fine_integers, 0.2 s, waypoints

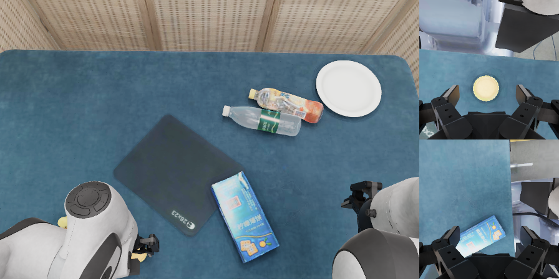R 323 -248 293, -3 1 -100, -100 -1 3, 85. L 230 181 62, -24 -5 -97, -22 98 0, 80. Camera 250 8 867, 35 3 -94, 13 -99 2
32307,-24757,29324,22259,-21965,-539,8493,22960,18072,6156,3195,-28752,341,7996

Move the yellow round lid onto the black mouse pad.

32306,-24757,29323,22259,-21965,-540,8494,23175,18001,4837,2205,-28762,352,8000
